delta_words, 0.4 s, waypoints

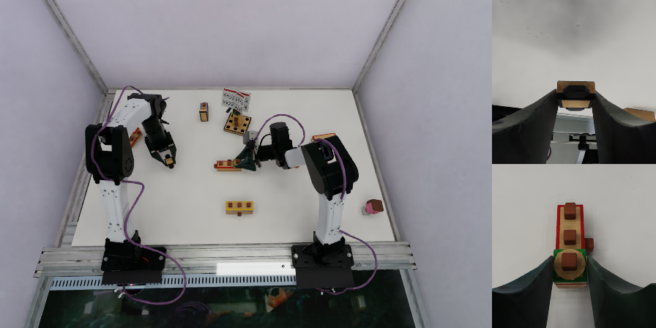R -13 876 494, -97 26 -1, 0 0 100, 31. L -271 875 492, 10 97 -22, 90 0 43, 31. Camera 928, 2 88 48, 100 -2 0

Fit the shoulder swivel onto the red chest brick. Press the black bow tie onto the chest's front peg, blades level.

R right 5 down 5 tipright 1 open 27 L tipaway 0 close 31
